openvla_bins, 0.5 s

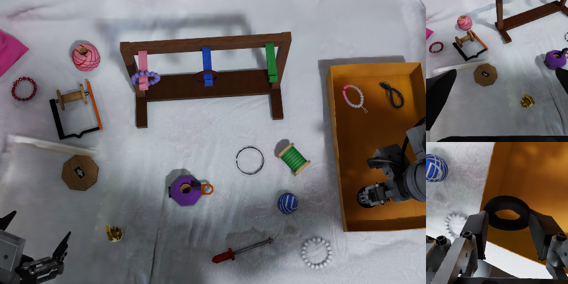R 310 109 1158, -26 23 94, 93 -21 31, 39. L -282 133 958, 27 -56 78, 94 34 -7, 98. Camera 1229, 0 -32 -95

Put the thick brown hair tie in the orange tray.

131 143 168 126 128 128 94 128 128 128 128 128 128 255
